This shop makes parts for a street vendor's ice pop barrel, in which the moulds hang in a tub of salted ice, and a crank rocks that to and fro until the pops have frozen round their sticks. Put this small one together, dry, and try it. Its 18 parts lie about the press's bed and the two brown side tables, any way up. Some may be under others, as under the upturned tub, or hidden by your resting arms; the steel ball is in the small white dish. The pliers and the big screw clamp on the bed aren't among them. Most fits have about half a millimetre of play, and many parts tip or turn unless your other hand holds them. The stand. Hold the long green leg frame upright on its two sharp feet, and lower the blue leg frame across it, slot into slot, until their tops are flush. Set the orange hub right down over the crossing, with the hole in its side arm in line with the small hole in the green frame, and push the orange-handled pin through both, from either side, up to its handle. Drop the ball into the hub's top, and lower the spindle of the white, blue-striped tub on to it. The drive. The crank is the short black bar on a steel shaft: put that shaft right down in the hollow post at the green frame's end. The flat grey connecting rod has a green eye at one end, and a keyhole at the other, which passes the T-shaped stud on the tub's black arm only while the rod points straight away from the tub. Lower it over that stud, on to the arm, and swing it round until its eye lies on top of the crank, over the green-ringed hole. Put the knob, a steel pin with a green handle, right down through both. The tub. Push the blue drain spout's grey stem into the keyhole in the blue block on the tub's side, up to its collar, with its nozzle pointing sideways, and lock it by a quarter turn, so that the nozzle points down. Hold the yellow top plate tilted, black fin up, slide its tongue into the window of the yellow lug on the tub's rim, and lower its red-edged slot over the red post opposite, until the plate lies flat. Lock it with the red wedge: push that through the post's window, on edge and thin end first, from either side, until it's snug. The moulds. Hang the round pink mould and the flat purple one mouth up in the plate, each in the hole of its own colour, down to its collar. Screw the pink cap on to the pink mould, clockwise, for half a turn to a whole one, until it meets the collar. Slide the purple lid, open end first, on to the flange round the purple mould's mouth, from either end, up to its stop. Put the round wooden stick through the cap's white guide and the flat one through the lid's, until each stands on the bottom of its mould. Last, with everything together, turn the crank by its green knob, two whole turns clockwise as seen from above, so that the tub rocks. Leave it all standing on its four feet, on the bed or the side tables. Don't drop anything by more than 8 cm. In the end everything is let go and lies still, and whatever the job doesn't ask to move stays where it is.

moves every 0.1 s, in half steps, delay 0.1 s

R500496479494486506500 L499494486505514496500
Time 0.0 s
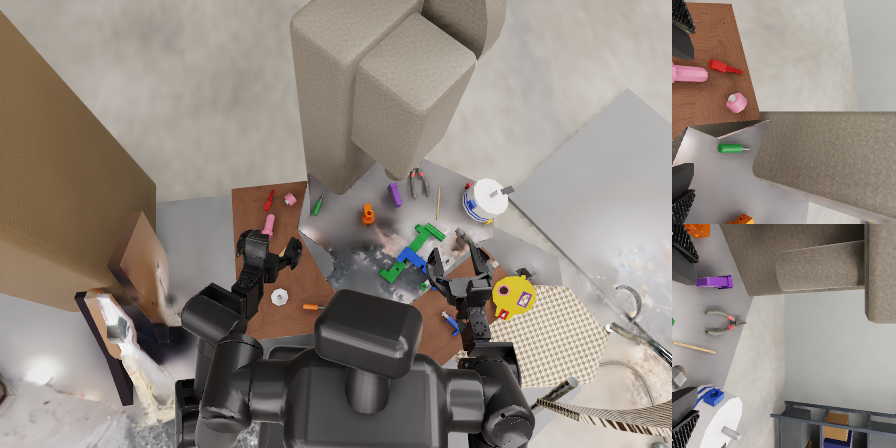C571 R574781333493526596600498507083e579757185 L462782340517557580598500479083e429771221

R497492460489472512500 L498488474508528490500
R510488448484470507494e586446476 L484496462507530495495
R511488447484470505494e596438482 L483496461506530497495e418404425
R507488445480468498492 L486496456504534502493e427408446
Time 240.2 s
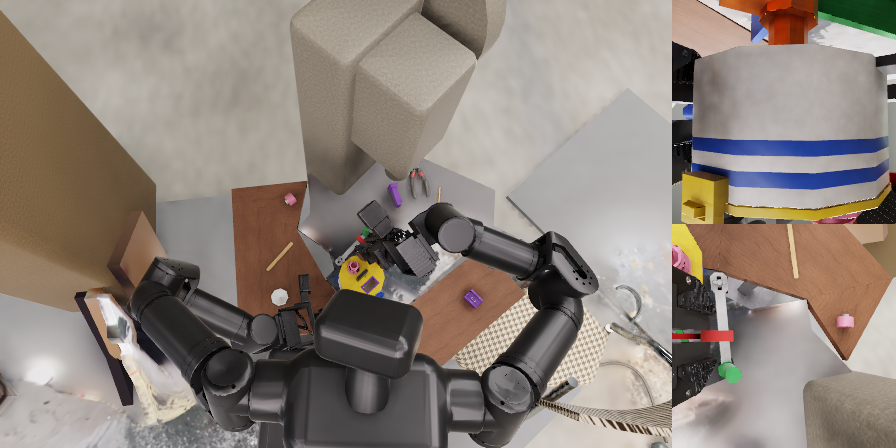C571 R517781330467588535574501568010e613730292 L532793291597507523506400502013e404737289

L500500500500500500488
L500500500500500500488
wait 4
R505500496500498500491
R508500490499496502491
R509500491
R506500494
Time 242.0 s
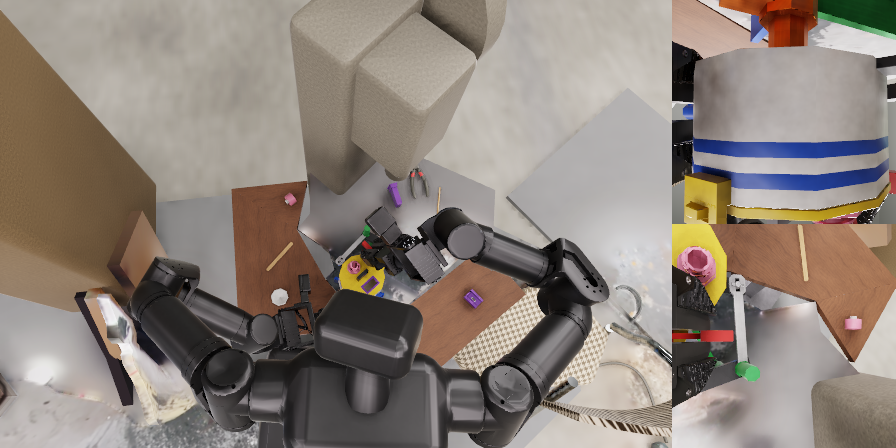C571 R521781326466588534573502569010e617730288 L532793291597507523506400502013e404737289

R509502487
R509502487
R505502491
R500502496
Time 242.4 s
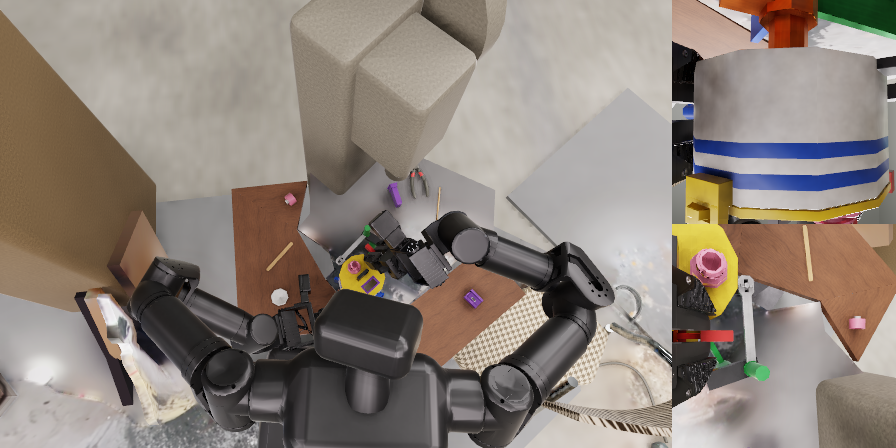C571 R523782324466588534573501569010e619730286 L532793291597507523506400502013e404737289

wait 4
R502502496
R502502496
R502502496
hold
R508502489
R509502487
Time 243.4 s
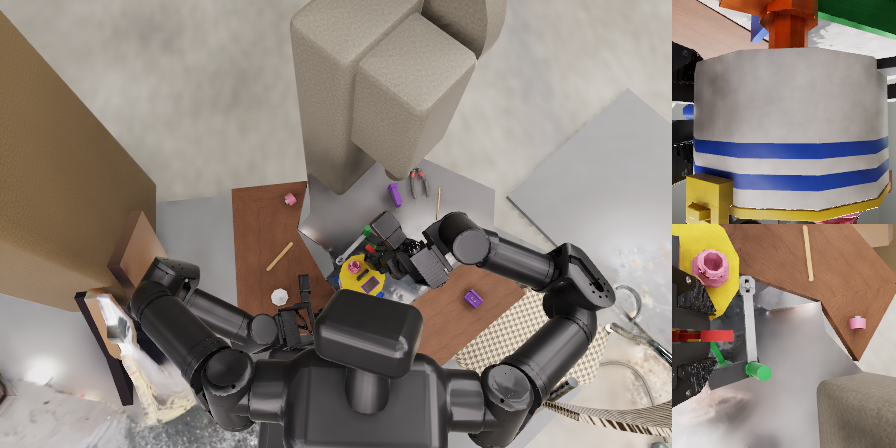C571 R524782324466588534573502569010e620730285 L532793291597507523506400502013e404737289

R506502489
R502502492
R502502492
R502502492
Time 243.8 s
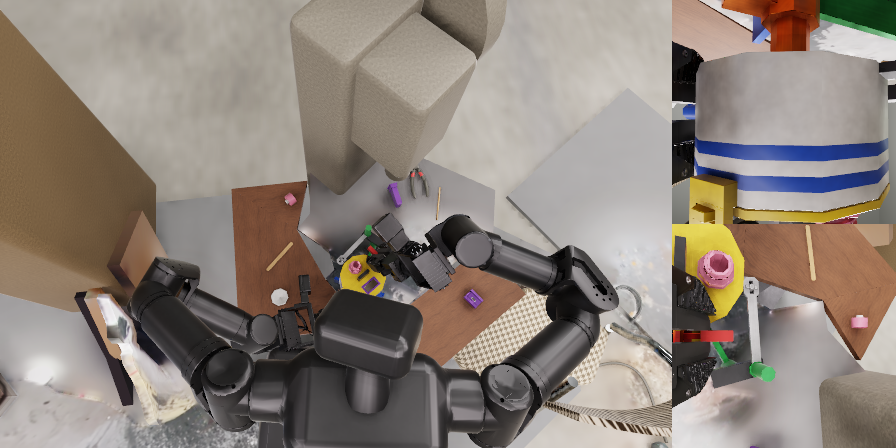C571 R525781323466587535573501568010e621730284 L532794291597507523506400503013e404737289

R502502492
R502502492 L500498504
R500500500500500500491 L500498504
L500498504
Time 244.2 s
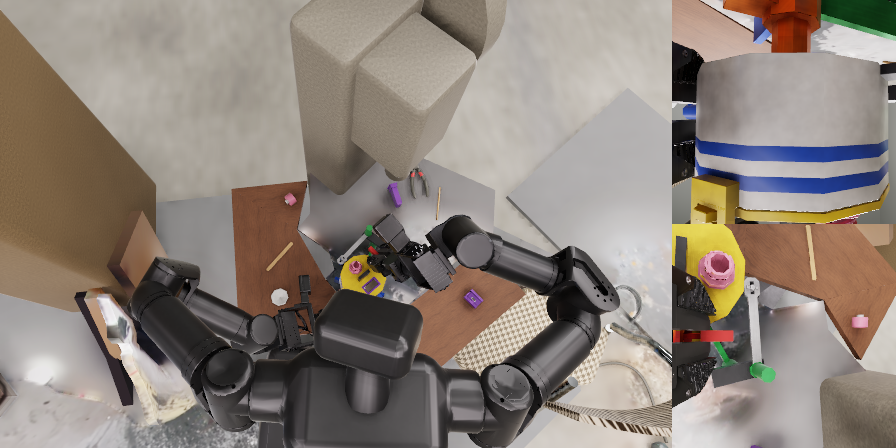C571 R525781323466587535573501568010e621730284 L532794291597507523506400503013e404737289

L500498504
L500500504
L500500504
L500500504
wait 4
L501500503500500500517
L501500503500500500517
L499500502500500500514
L500502491498502499507
L499502490
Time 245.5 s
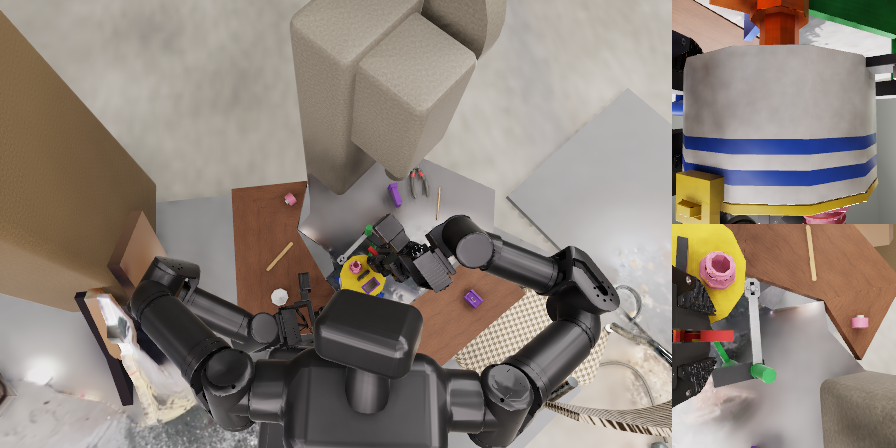C571 R525781323466587535573502568010e621730284 L532793293597506524506400502028e404737289

L499502493
L501502494
hold
hold
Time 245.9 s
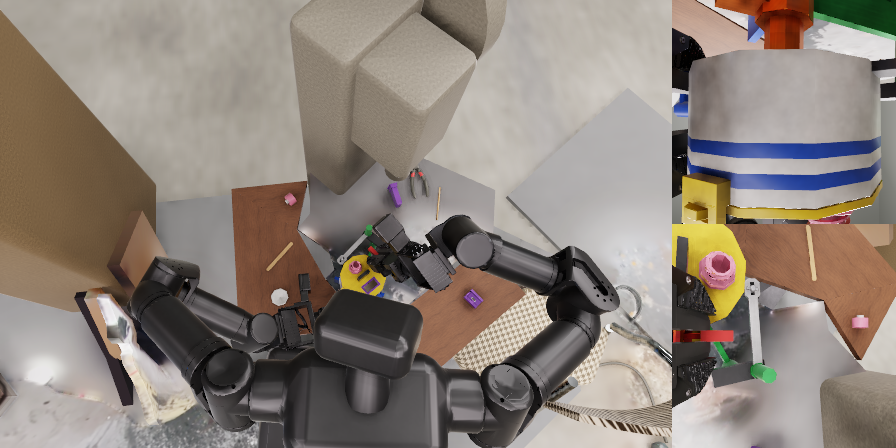C571 R525781323466587535573502568010e621730284 L532793292597506523506400502029e404737289

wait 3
R500500500500500500514
R500500500500500500508
R500500500500500500505
hold
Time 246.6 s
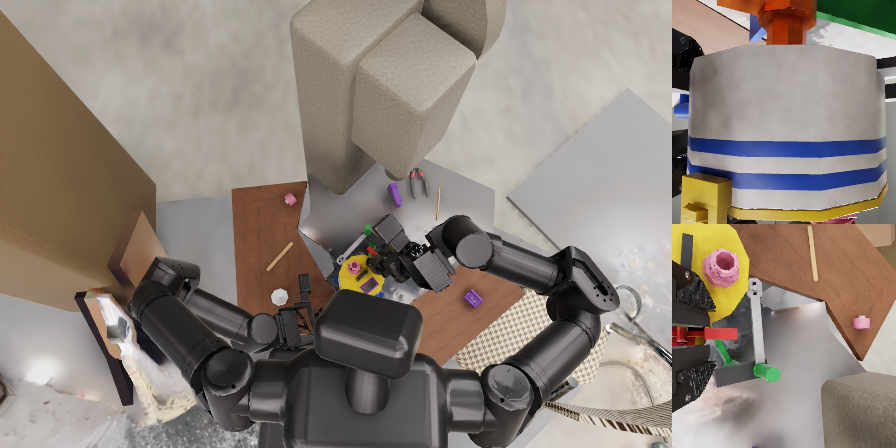C571 R525782323466588534573501569016e621730284 L532793292597506523506400503029e404737289

hold
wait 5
R513470489 L464496491
R524440477 L429494484
R537446527511514504507 L412492472523508513505
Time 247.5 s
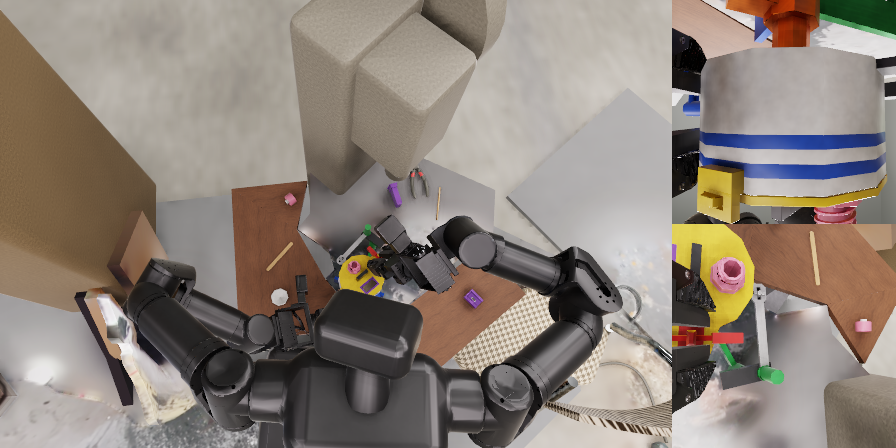C571 R526778320466588533573503569016e623728283 L527793290597506523505400503029e401734287

R543472576520526509507 L416484461544518520505
R548504595518528508511e531490460 L422480468553524524509
R545524597516526509508e522494469 L422482480558526527507
R546546598514526508511 L426478503562524525511
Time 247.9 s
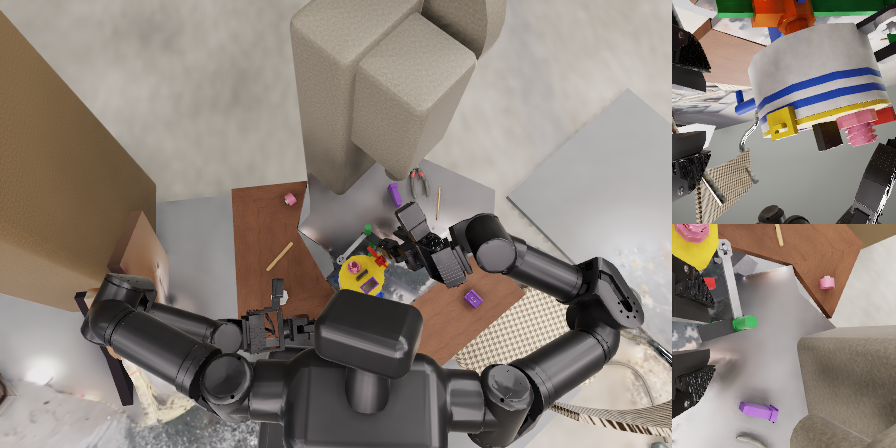C571 R534774335467581549583499556024e628725277 L511790281598514511517406471035e388722273

R546562591511526508508 L426478514562524525508
R540582577510522508508 L428476531562524525511
R537594570508520507505 L431470551563522523508
R529608555506518506500 L430468573564522524510e505510407
